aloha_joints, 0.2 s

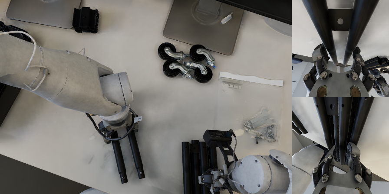R joints 15 -50 -44 -102 35 14 40, 313 -131 50, -16 31 -94, 42 -84 -35, 33. L joints -14 -66 51 -93 -113 38 0, 335 147 23, -14 -12 -98, 66 -75 0, 78. Camera 221 12 898, 27 13 -96, 44 -90 0
[-0.252, -1.152, 0.888, -1.624, -1.974, 0.658, -0.003, 0.65, 0.258, -0.881, -0.770, -1.787, 0.607, 0.238, 0.706, 0.28]

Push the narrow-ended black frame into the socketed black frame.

[-0.252, -1.152, 0.888, -1.624, -1.974, 0.658, -0.003, 0.31, 0.242, -0.890, -0.771, -1.779, 0.605, 0.239, 0.696, 0.28]
